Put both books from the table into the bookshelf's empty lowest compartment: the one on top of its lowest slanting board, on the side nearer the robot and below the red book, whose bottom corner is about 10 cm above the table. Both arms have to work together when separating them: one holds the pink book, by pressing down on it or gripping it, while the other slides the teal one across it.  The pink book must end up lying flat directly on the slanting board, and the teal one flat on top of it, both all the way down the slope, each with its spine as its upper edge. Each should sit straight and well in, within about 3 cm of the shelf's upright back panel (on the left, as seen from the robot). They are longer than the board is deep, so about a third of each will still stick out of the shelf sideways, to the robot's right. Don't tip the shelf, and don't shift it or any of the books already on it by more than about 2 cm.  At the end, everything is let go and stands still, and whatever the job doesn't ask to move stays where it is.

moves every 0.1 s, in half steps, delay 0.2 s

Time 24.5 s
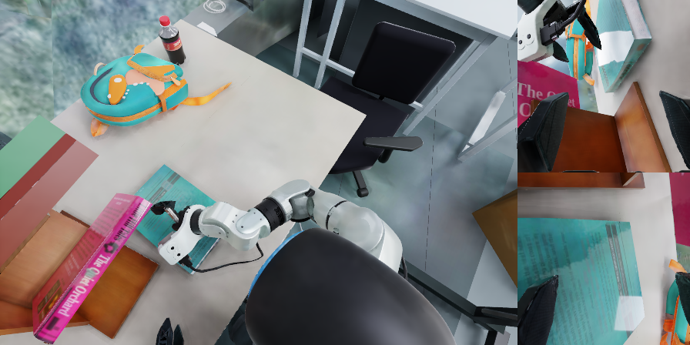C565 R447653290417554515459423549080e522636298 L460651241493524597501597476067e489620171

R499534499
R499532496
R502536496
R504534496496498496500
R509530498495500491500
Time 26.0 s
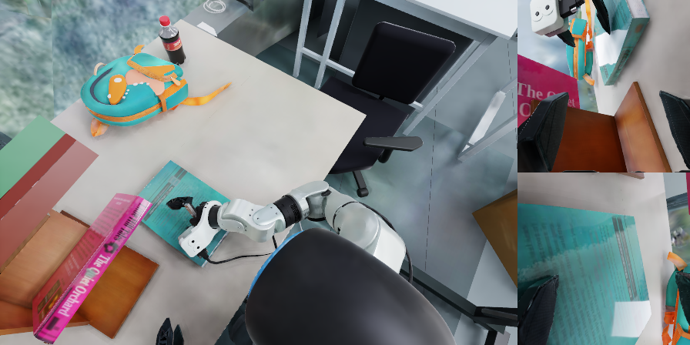C565 R455658296414548516463419546079e535640300 L460651241493524597501597476067e489620171

R600528538489502483500
R602528536489502483500
R600528538489502483500
R600526538489504483500
R599526539489504483500
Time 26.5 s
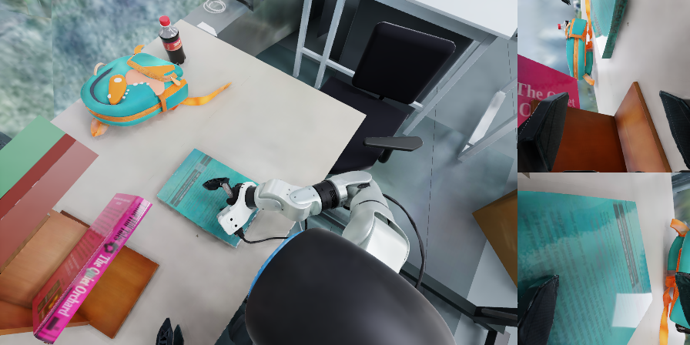C565 R475658307416551518461420547079e556635303 L460651241493524597501597476067e489620171

R600524541489504483500
R600524543488506484500
R603524546488506484500
R603522549489508485500
R606522552491508484500
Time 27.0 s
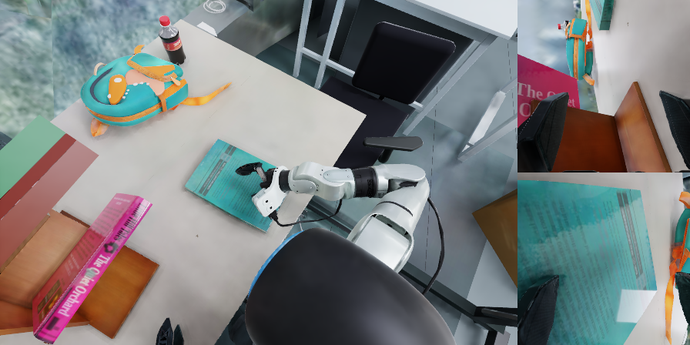C565 R494658316419555518458423548079e574623300 L460651241493524597501597476067e489620171

R607522554491510484500
R608524555492510483500
R611524555492510483500
R612524557491510481500
R617524555491510481500
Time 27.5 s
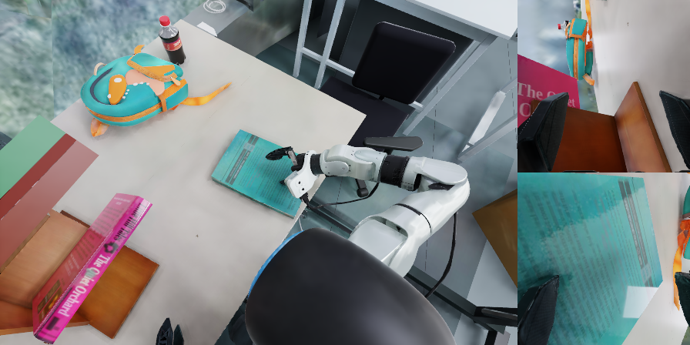C565 R513658326421558518456425550079e582612295 L460651241493524597501597476067e489620171

R618524554491512481500
R618524548491512481500
R616526546491512481500
R603526538491512481500
R594526528489512480500
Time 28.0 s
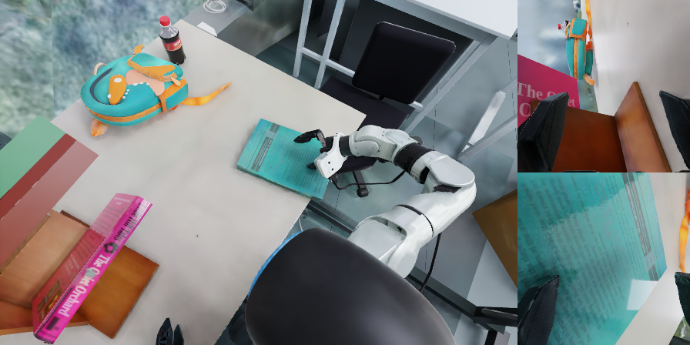C565 R531658338424562519454428552079e583611295 L460651241493524597501597476067e489620171

R569526513488510481500
R551526502491510484500
R537498496492508486500
R534470496492508486500
R542460478499512493500
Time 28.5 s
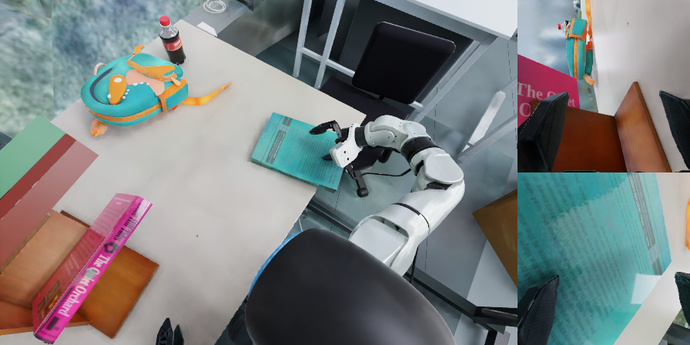C565 R541659343427565521453430553079e582612296 L460651241493524597501597476067e489620171

R538450470514518506500
R545450458532524517500
R556456451543526517500
R569468439546528512500
R573478432544526509500
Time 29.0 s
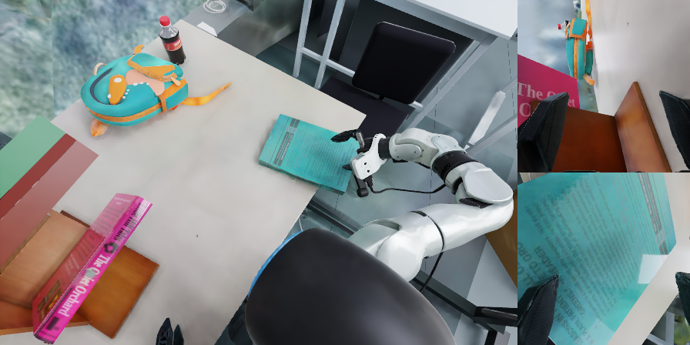C565 R555655334433566534459429557080e590605282 L460651241493524597501597476067e489620171

R572494433541526506500
R566508436535526506500
R549534452532524505495
R537554469531524504495
R528578483528526504490
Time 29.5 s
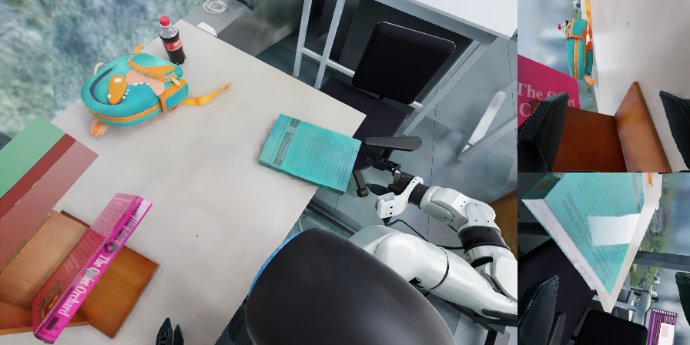C565 R569654320440542568479410537079e590616253 L460651241493524597501597476067e489620171

R523590487527526502492e456566491
R520562489514518498500e477532499
R519532488502508493500
R516504491
R514500492
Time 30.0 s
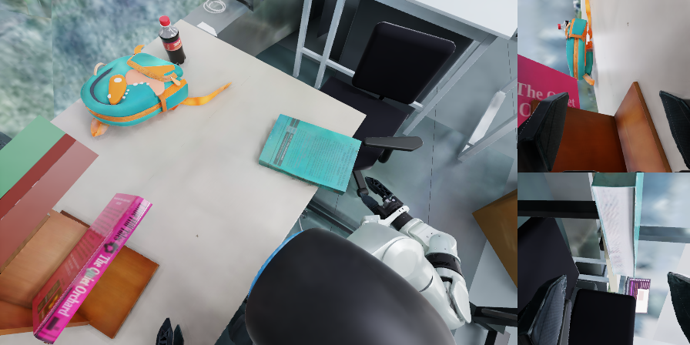C565 R571668318450523583489403520069e581632248 L460651241493524597501597476067e489620171

R513498493
R514498492
R512498495
R507496499
R504496502
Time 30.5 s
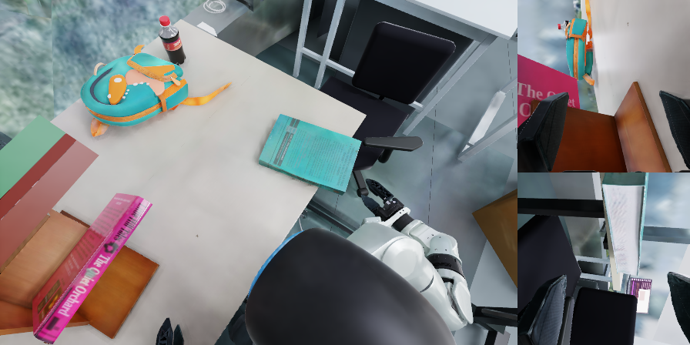C565 R572669317450525583487403521069e581631247 L460651241493524597501597476067e489620171

hold
hold
hold
hold
R479502503507504505495
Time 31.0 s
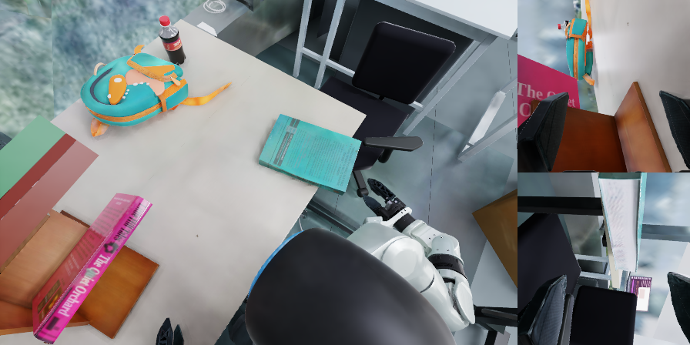C565 R573669317451524584487403521069e580631247 L460651241493524597501597476067e489620171

R454504507512508508495
R437504512517506509493
R434504514517504506495
R445504521515502505500
R452502525515502505500
R463500531515500505500
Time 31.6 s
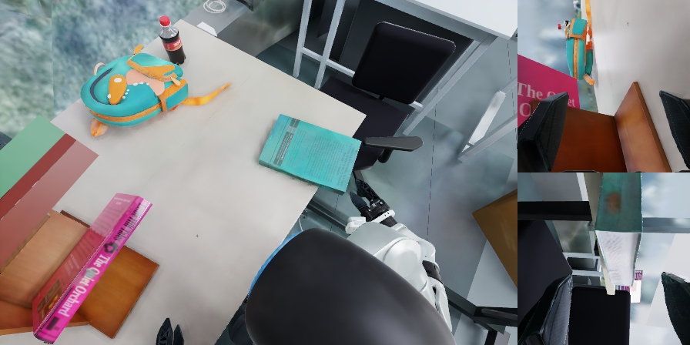C565 R564670319455514588495401513060e574636245 L460651241493524597501597476067e489620171

R469498531514498506500
R481500520508498503460
R488502508503498500460
R489502502501498501460
R487502501500496500472
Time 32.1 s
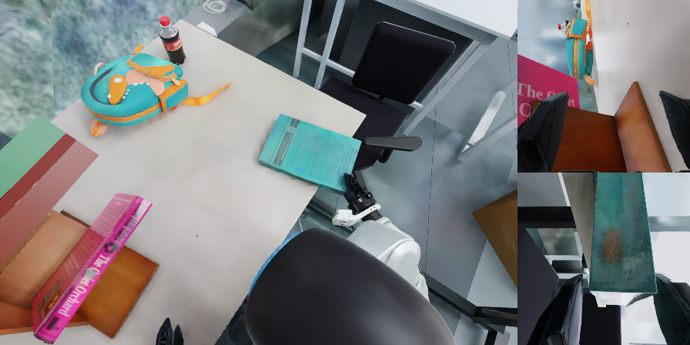C565 R559669325456504590498400504037e571641248 L460651241493524597501597476067e489620171

R487502501500496500475
R487502501500496500476
R490502501500498500476
R493500501
R486474526500498497490
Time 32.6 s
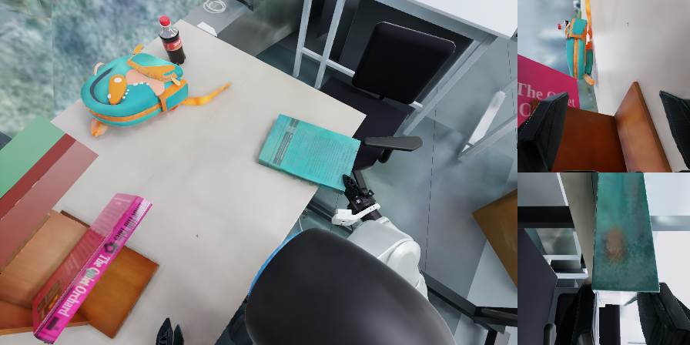C565 R558669325456504590499400503025e571641248 L460651241493524597501597476067e489620171

R478446553500496494490
R469424567500496494490
R469414567500496497490
R456406552500492500490
R442398540499486501490
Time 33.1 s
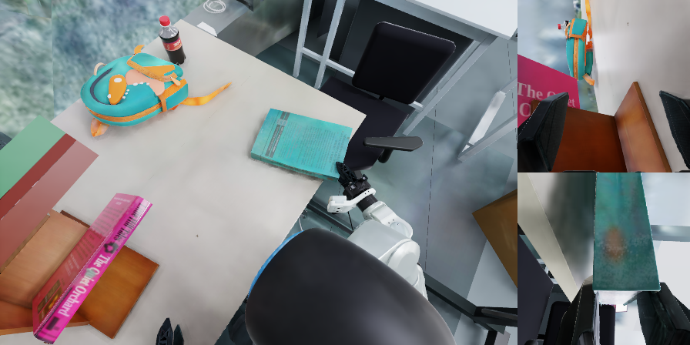C565 R553662333453509588493400506025e572642251 L460651241493524597501597476067e489620171

R423396520496478501490
R412394508494472503490
R405394498491468505490
R401396493488468505490
R401398491487468507490
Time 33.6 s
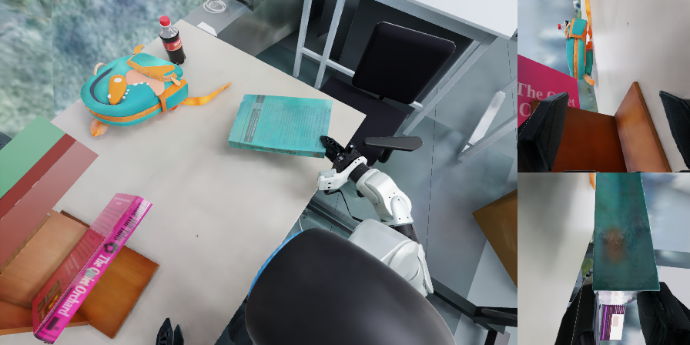C565 R538643340441516579487401510025e575642261 L460651241493524597501597476067e489620171

R404402491486468505490
R405404492484468504490
R408408492481468504490
R408412492480470502490
R410416494479470501490
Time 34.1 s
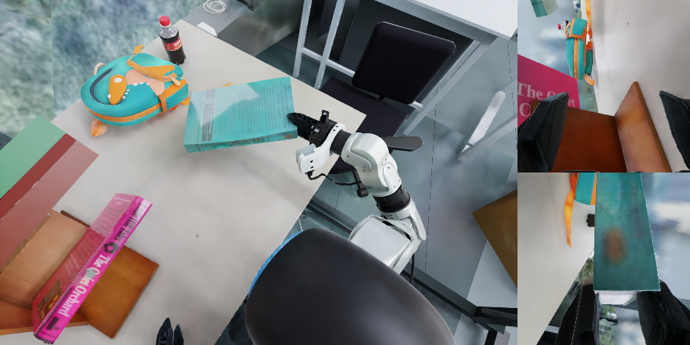C565 R515621338422523559482403514025e575637285 L460651241493524597501597476067e489620171

R411428490476470498490
R411438484473470492490
R410454474469468485490
R409462467467468479490
R408480457463466472490
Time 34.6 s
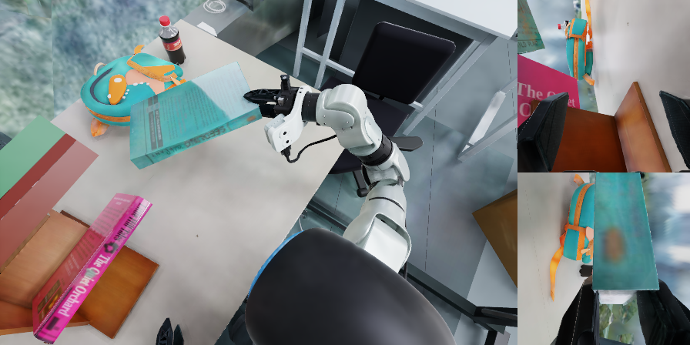C565 R494602334411532533473406521025e563620308 L460651241493524597501597476067e489620171

R408490451462466467490
R407498447460466463490
R409496446462466462490
R445494470477482475490e431450490
R480494496490496490490e480470494
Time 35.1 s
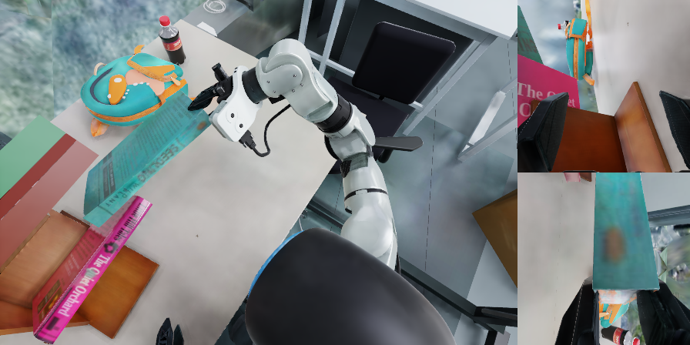C565 R472597320418556494445423531025e542604316 L460651241493524597501597476067e489620171

R501488507
R494474497500498508490
R496470498500500511490
R494468497501500513490
R496474498501500510490
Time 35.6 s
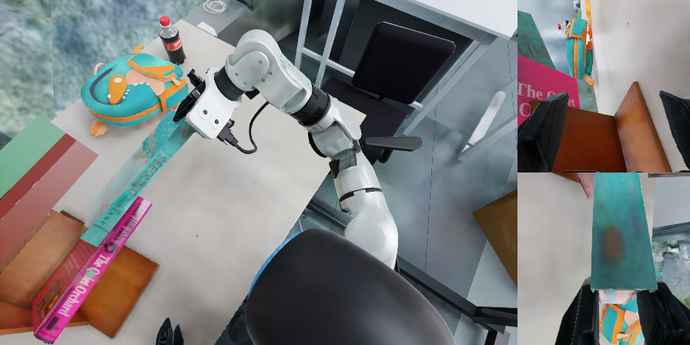C565 R468600319425565486435433534025e534599315 L460651241493524597501597476067e489620171

R499482499501500507490
R500492500
hold
hold
hold
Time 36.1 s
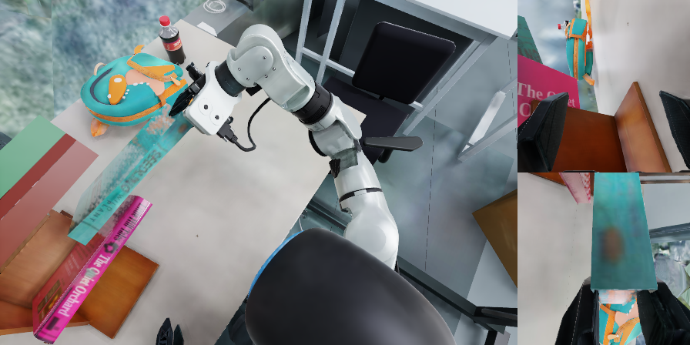C565 R467596318422561486438429534025e534599315 L460651241493524597501597476067e489620171

hold
R475522488491490502490
R450540475484480506490
R432552465480474511490
R433550466478474512490
R436548466481476512490
R440546468483476511490
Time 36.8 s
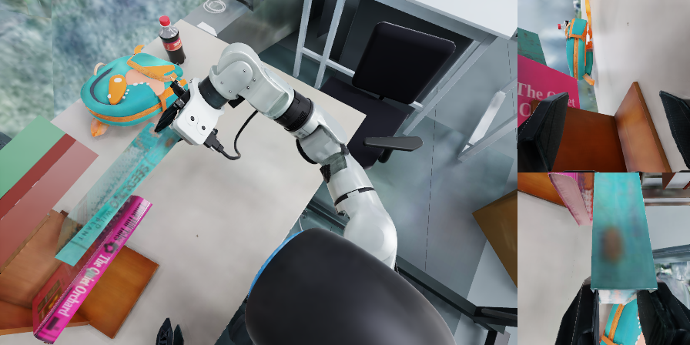C565 R458604314422556471437430534025e528603314 L460651241493524597501597476067e489620171

R450540470487482509490
R459534470490484507490
R469522469495490507490
R474520466498492504490
R479514468
